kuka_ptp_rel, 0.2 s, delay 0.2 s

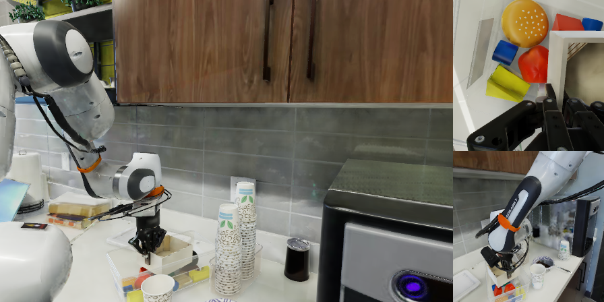R joints 52 22 -27 -127 15 145 110, 502 229 106, 0 0 -100, 99 -10 0, 7. Camera -68 -408 561, 84 52 -12, 53 -85 2

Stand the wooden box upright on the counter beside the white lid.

PTP_REL {A1 1.81, A2 -1.10, A3 1.44, A4 3.22, A5 -1.36, A6 -3.62, A7 3.17}
GRIP(0.3)
